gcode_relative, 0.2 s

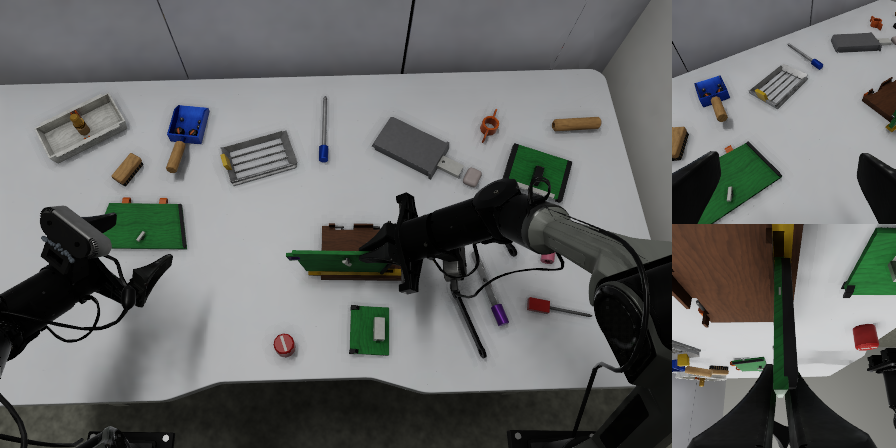R 292 -45 90, 2 72 -70, -100 2 0, 6. L 286 282 160, 68 -50 -53, -59 -81 0, 99. Camera 9 2 853, 40 0 -92, -1 -100 -1

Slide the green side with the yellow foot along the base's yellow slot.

T1 G91 G1 X-0.1 Y0.4 Z-0.1 A0.0 B0.0 C0.0 S33.0
T2 G91 G1 X0.0 Y0.0 Z0.0 A0.0 B0.0 C0.0 S99.7
